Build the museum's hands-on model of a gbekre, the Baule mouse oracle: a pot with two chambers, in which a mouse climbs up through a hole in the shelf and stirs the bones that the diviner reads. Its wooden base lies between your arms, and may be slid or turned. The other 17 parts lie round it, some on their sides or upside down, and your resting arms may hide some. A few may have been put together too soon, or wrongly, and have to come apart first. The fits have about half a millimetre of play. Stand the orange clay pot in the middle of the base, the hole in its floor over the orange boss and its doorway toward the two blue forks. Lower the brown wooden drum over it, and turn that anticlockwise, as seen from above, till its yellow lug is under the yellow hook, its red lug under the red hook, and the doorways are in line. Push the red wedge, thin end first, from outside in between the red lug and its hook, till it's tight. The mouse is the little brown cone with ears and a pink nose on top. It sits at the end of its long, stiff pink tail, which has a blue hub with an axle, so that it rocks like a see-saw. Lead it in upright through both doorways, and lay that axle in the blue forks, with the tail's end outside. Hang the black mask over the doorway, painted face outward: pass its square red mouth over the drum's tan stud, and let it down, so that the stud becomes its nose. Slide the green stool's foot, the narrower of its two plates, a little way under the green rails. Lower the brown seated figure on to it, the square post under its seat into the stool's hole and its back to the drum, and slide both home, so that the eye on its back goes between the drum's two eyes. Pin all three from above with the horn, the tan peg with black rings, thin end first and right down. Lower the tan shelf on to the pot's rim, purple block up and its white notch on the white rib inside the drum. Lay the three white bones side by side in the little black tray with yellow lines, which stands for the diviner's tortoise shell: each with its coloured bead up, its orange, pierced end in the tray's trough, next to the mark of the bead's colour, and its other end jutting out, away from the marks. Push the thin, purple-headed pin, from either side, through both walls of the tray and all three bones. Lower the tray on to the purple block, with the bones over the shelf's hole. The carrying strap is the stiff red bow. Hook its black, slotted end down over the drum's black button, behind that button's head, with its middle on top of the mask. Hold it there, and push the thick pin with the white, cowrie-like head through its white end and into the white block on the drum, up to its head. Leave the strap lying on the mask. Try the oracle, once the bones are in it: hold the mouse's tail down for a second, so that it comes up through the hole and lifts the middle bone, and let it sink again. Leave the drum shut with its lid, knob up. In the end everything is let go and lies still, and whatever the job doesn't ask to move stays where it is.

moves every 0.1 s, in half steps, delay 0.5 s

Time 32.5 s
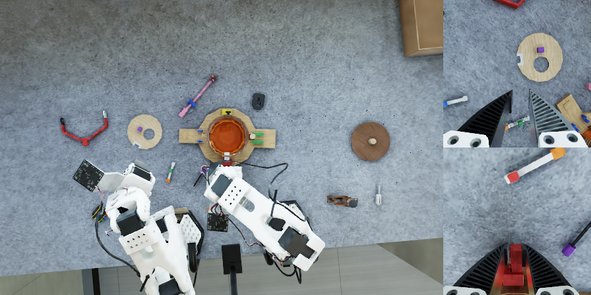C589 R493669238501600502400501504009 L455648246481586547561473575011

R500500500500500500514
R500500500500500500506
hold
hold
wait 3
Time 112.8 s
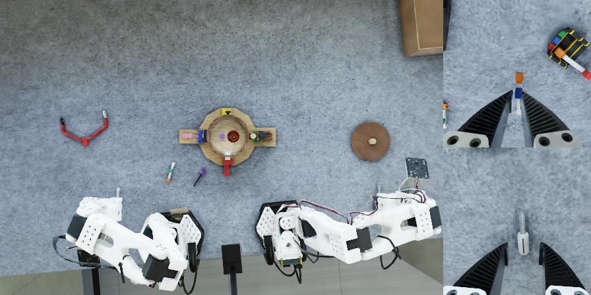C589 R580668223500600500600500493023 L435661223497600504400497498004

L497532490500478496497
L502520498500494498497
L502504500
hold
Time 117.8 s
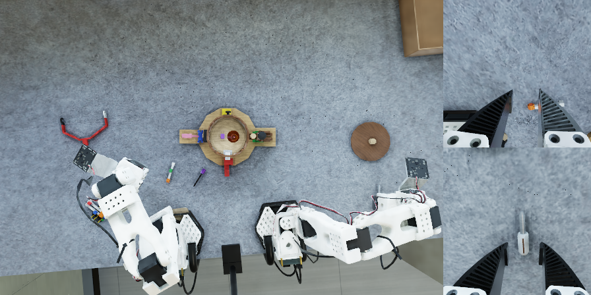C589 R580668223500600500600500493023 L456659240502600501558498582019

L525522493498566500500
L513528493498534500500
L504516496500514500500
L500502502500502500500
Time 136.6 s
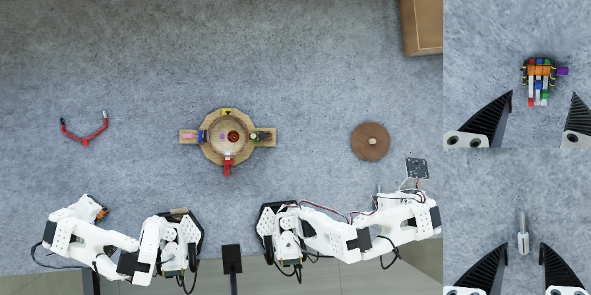C589 R580668223500600500600500493023 L427665218500600503437502423044

hold
hold
hold
hold
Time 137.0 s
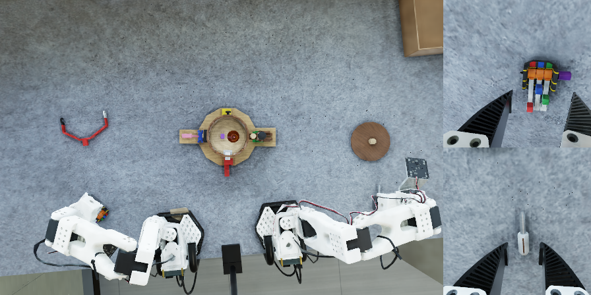C589 R580668223500600500600500493023 L427665218500600503437502422044

L504512500
L506524501500502498500
L508526501498504498500
L504522500500506498500
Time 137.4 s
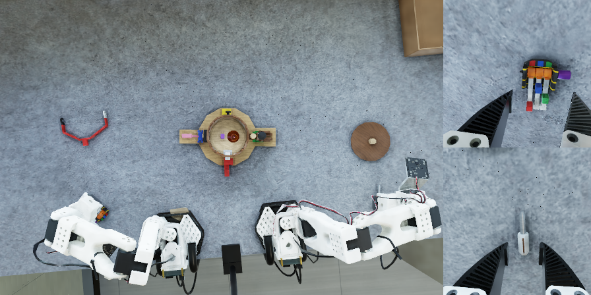C589 R580668223500600500600500493023 L427665218500600503437502422044

L495510495500502502500
L487502488500498502500
L491500491500498502489
L500500496500498500489
L502500498500500500488
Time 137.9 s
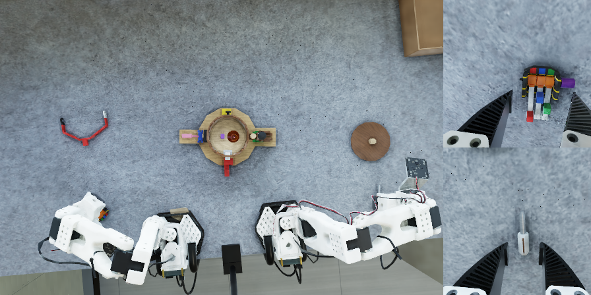C589 R580668223500600500600500493023 L427669218500600503437502422044

L500500500500500500493
hold
hold
hold
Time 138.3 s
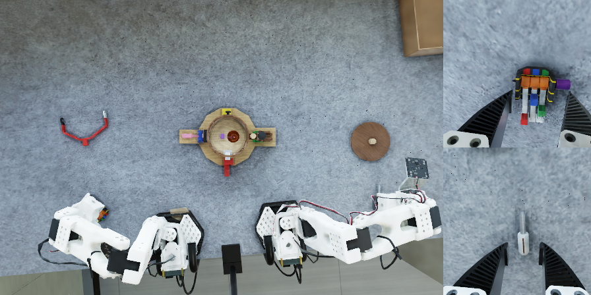C589 R580668223500600500600500493023 L426669217500600503437502423035

hold
L500500500500500500487
L500500500500500500487
L500500500500500500488
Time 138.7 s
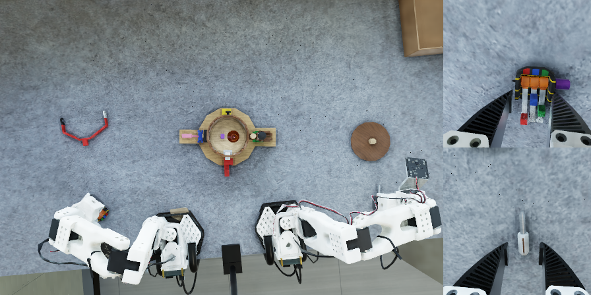C589 R580668223500600500600500493023 L426669217500600503437502423029

hold
hold
hold
hold
hold
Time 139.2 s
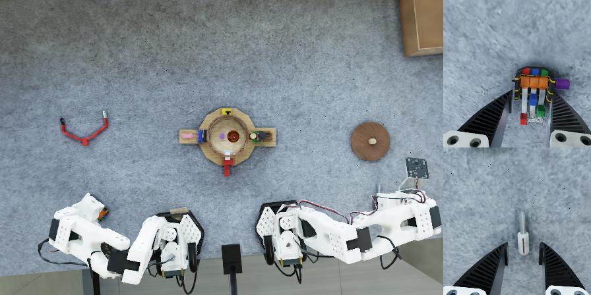C589 R580668223500600500600500493023 L426669217500600503437502423029

hold
L499472526502520504490
L500444552501542506490
L512444588503572508490
L530460608502590504490
L550466607500596502490
L563470602502594504490
L578474592502592504490
L589474583502590502490
L599476566502588502490
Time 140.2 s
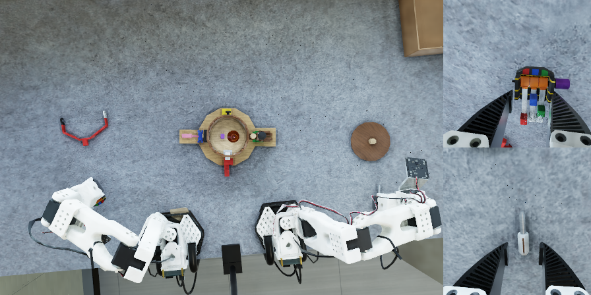C589 R580668223500600500600500493023 L428661230499600503413501450029

L606478557502588502490
L614480540504588502490
L617484530506586503490
L617486512506582501490
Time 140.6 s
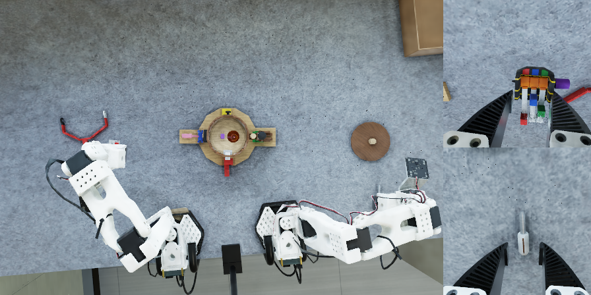C589 R580668223500600500600500493023 L442655251500600505401499516029

L619486500508580501490
L613490485506578501490
L606496476504574500490
L573520480493550505490
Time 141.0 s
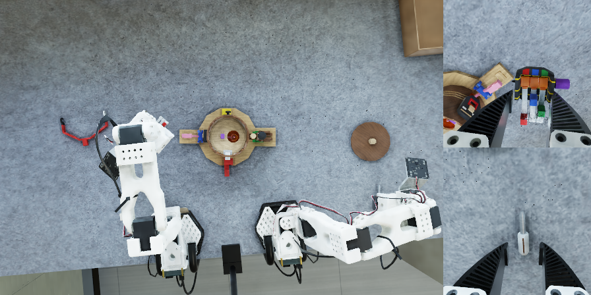C589 R580668223500600500600500493023 L465651261502600506431497572029

L544540489485528508490
L508542497489510507490
L490532503498500502490
L490516501
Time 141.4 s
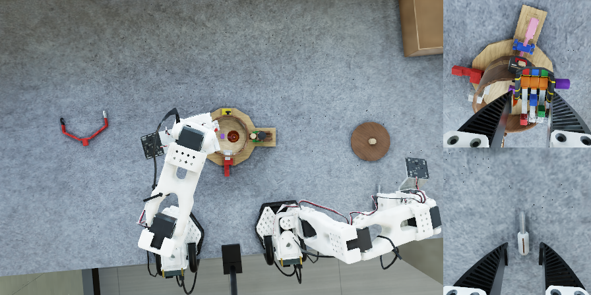C589 R580668223500600500600500493023 L492649260506600508487493599029

L498500502
L502496502
hold
hold
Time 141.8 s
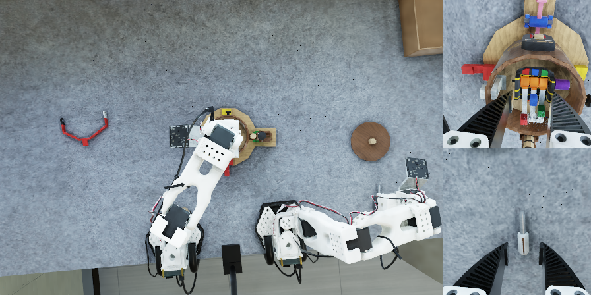C589 R580668223500600500600500493023 L496656258501600499499501600029

hold
hold
L498498502504498498490
L498496504504494496490
L498498500502496498490
L500502498500502500490
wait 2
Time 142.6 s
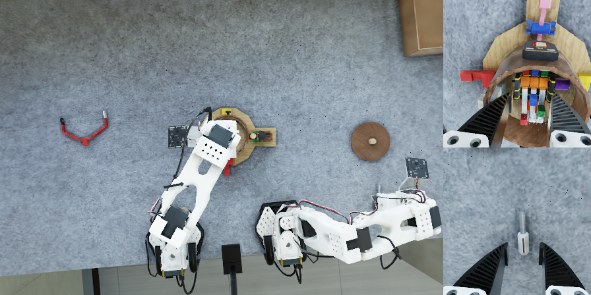C589 R580668223500600500600500493023 L496657258501600499498501600028

hold
hold
hold
hold
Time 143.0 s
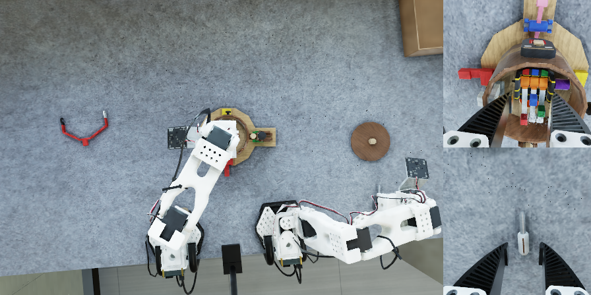C589 R580668223500600500600500493023 L496657258502600501498499600028

hold
L498506500498498502490
L496512502
L498510500
L496506498
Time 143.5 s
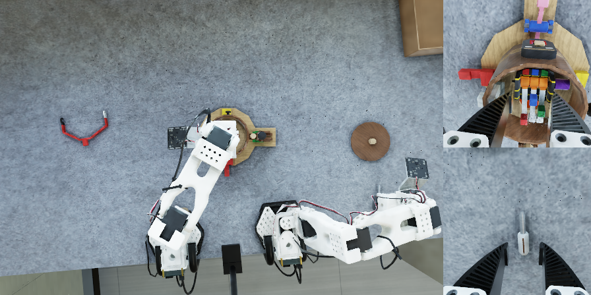C589 R580668223500600500600500493023 L496657258502600500498500600028

L500508504500498500490
L501512506
L502508502
L500502498498502500490
hold
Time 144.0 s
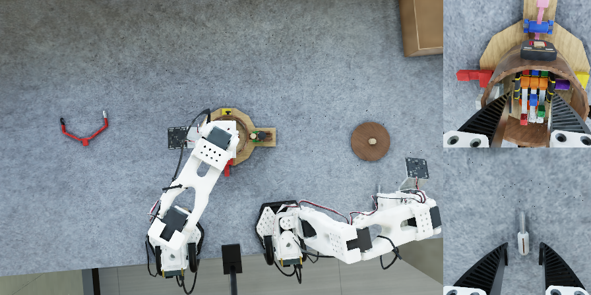C589 R580668223500600500600500493023 L496658258502600501498499600028

hold
hold
hold
L500500498500500500514
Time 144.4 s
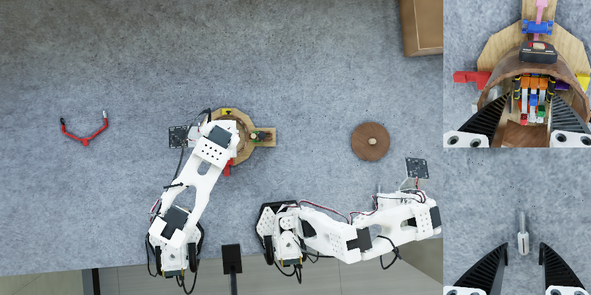C589 R580668223500600500600500493023 L496659259502600501498500600028

L500500498500500500506
hold
hold
hold
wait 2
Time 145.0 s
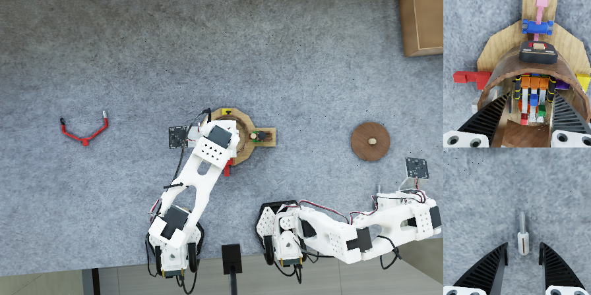C589 R580668223500600500600500493023 L496659258502600500498500600033

L502498498
L506494497502502498500
L504474498
L502452500502500498500
L478436520517480492500
L450430534528460485500
L412454544519438490490
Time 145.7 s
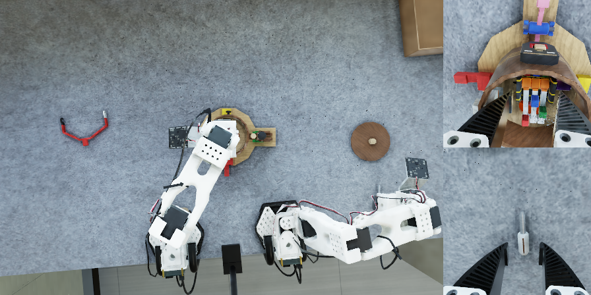C589 R580668223500600500600500493023 L496659258502600500498500600034

L394484548507426495490
L383504537498424498493
L378512524494424497500
L378516512498426498500
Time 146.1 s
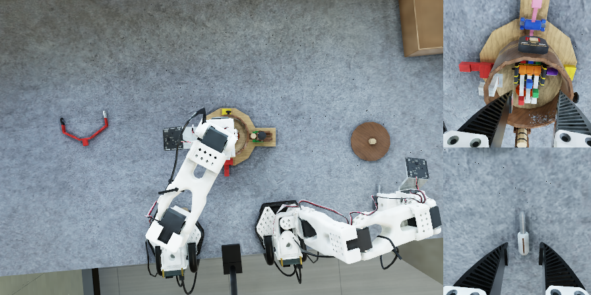C589 R580668223500600500600500493023 L491649261506599510485491598034

L377520506500428498500
L379526486495428495500
L382530472489430493500
L388532459489432493500
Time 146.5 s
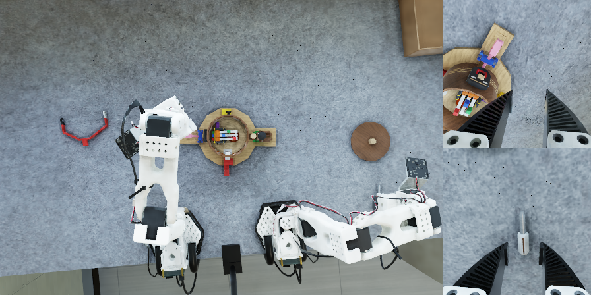C589 R580668223500600500600500493023 L468647269502599516436489576024

L393536451491432493500
L404540446495436493500
L410544443496440496500
L444544459496460496500
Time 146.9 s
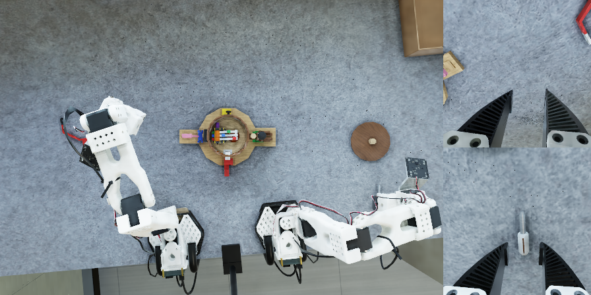C589 R580668223500600500600500493023 L445652268498599512409493541024

L477544477496480496500
L493522493500494500500
L498502498500500500500
L498494502
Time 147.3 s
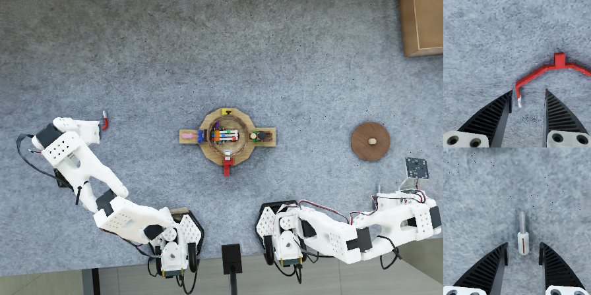C589 R580668223500600500600500493023 L424660257499600504400499495024

hold
L498496502
L498496502
hold
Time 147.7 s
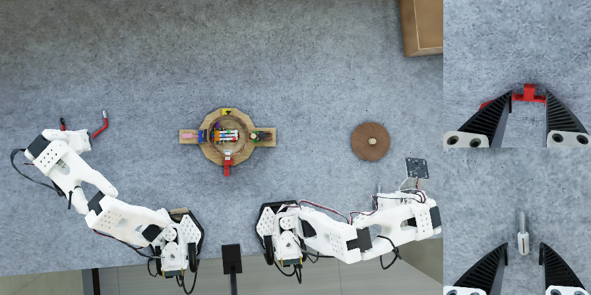C589 R580668223500600500600500493023 L419666253500600503402501482024

L498514500
L498530500500496500500
L496522496
L491504493498502498500
L493498495500502500476
L498498500500500500476
L500500500500500500487
L500500500500500500492
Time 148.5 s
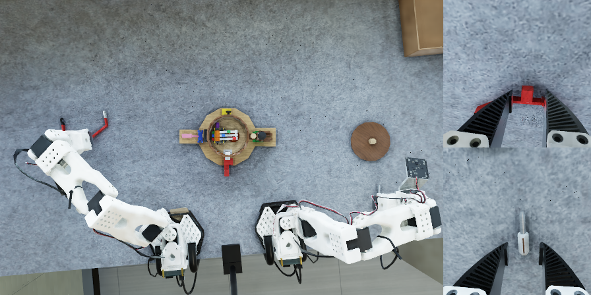C589 R580668223500600500600500493023 L419669254499600504402500482024

L500500500498500500492
L500500500498500500492
L518472514502514502492
L535444530504530504492
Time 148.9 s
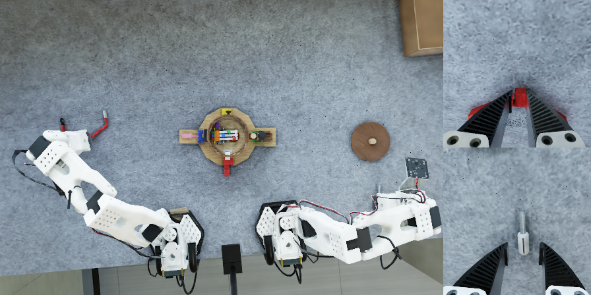C589 R580668223500600500600500493023 L417669253499600504402500482009

L567440544502554502492
L591454547498570500492
L604460540500576502492
L607464533502576502492
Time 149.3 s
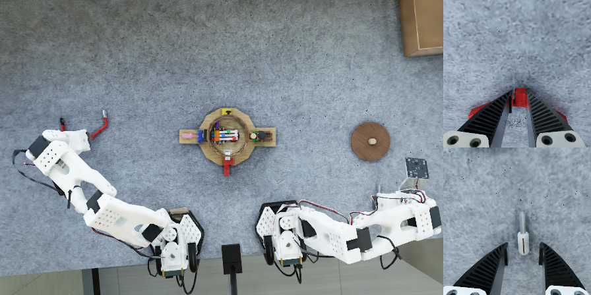C589 R580668223500600500600500493023 L418668253499600504402500483009

L608464527507578505492
L608466521513580508492
L608468509511578505492
L605470498509576505492
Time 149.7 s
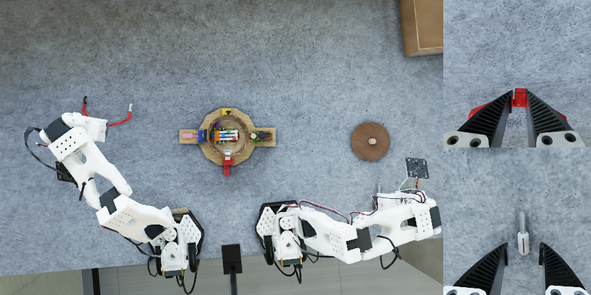C589 R580668223500600500600500493023 L432658262500600504403499522009

L601478482505576505492
L600484469502578504492
L589504464489572505492
L577522461479568506492
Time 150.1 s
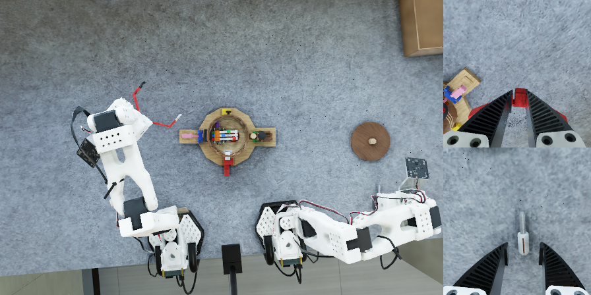C589 R580668223500600500600500493023 L458650267500599511435492576009

L543532479481538506492
L515534496487510505492
L500520500494500501492
L498502502498498500492
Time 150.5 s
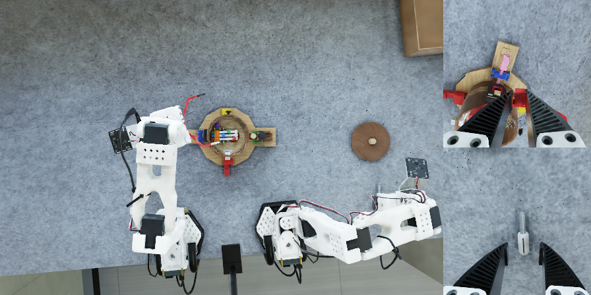C589 R580668223500600500600500493023 L478647263504599511485490598009

L500498502
hold
hold
hold
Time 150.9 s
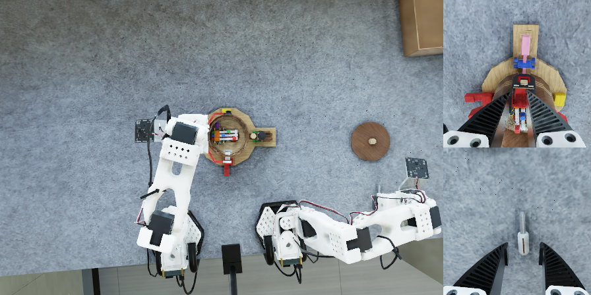C589 R580668223500600500600500493023 L483652261502600502501498600009

R500510498 L500506500498502500492
R498522498500496502500 L500510498
R498522496 L496510498
R498518496 L494506499502498500492
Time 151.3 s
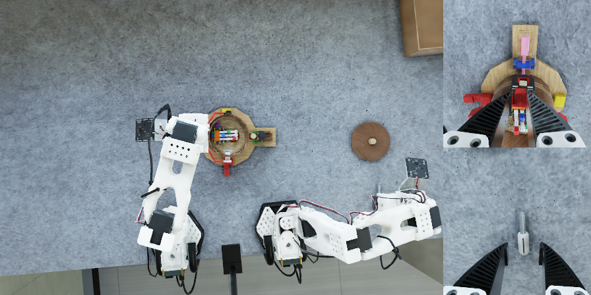C589 R580668223500600500600500493023 L483652261502600502501498600009

R504508498 L496510500500498500492
R508502499 L496516500496498502492
R504502500500498500477 L496516500
R500502502500498500477 L496514500
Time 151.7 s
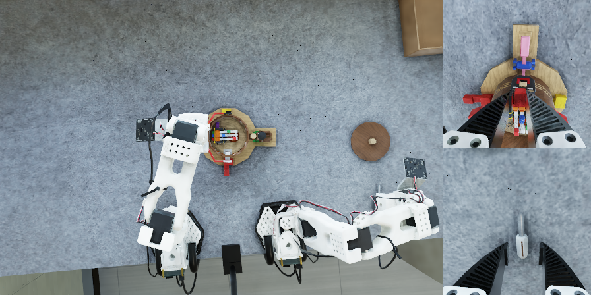C589 R580670223500600500600500493023 L483653261502600501501499600009

R500500502500498500488 L498506498
R500500502500498500492 L500498498500500500492
R500500500500500500492
R500500500500498500492
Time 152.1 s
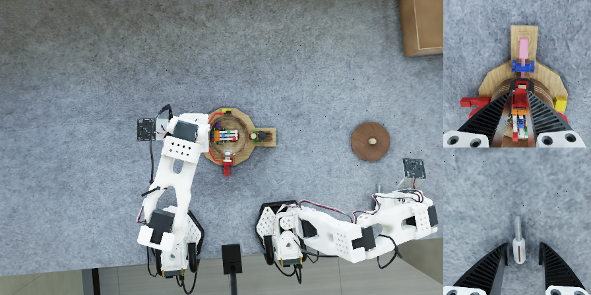C589 R581671223500600500600500494012 L483655261502600501501499600009

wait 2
R474482515500498502492
R450464528497498506492
R433454557498498502492
R427454576498496498492
R416454579498494496492
R413456572500494496492
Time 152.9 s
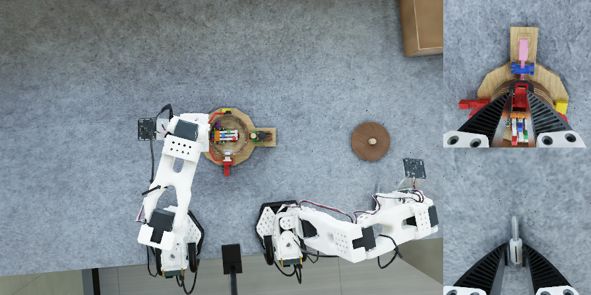C589 R580671223499600499600501494009 L483656261502600501501499600009

R406456563500494496492
R403456555503494494492
R395458538507494495492
R388460525509494495492
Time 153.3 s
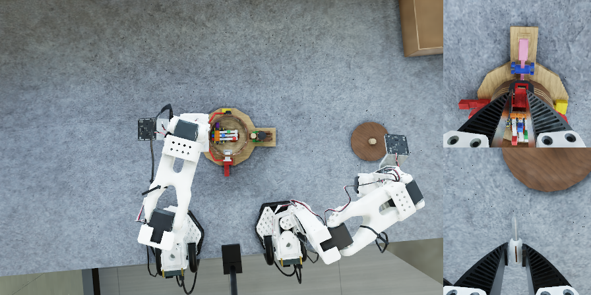C589 R564661238498600498600502495009 L483656261502600501501499600009

R387468503514496498492
R387474487522496503492
R391478469527496511492
R396482460526496521492
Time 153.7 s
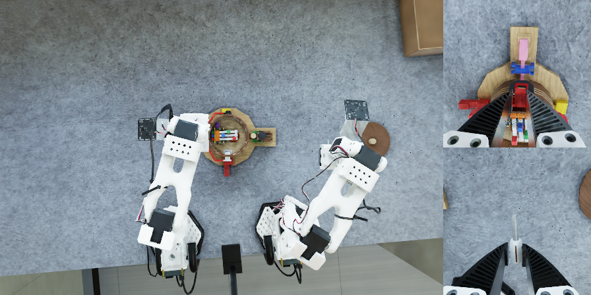C589 R543653249500600499600500498009 L483656261502600501501499600009

R412496445508496519492
R420510430490498513492
R444542441473498489492
R465568456468498466492
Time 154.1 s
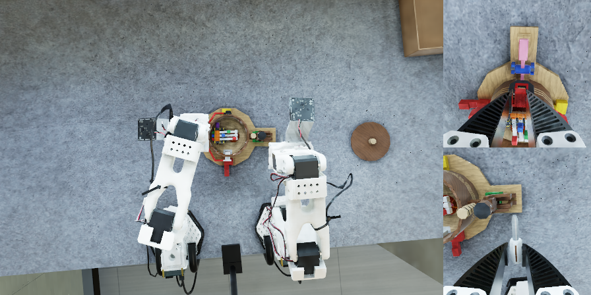C589 R519647248497599514600503499009 L483656261502600501501499600009

R486562486477502471492
R498544514493500489492
R500520514
R500502502500500500492
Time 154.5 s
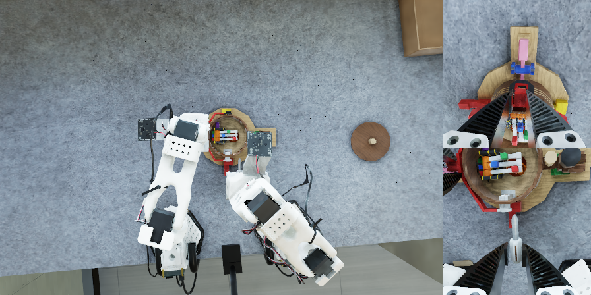C589 R503649236489599511599511499009 L483656261502600501501499600009

hold
hold
hold
hold
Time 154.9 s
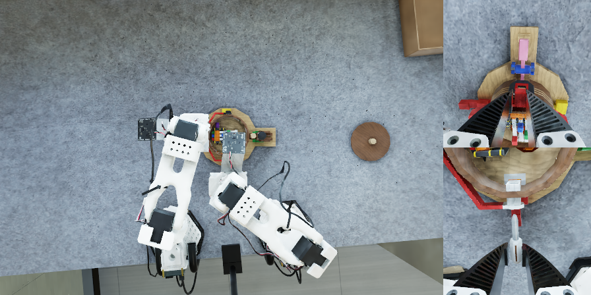C589 R500658235501600500600499498009 L483656261502600501501499600009

R498500504
R497498508502500502492
R495498509
R496498514
R498500518
R498500520
R497500522
R497500522
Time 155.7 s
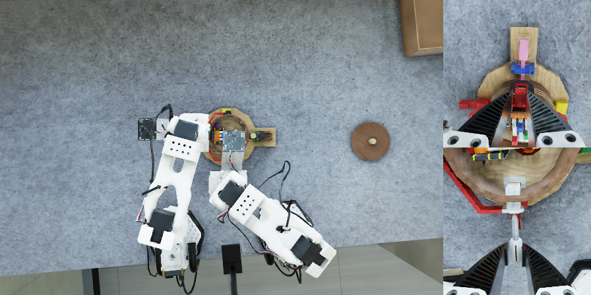C589 R500658236501600501600499499009 L483656261502600501501499600009

R497500522
R498500520
R501500510
R500502500500500500492
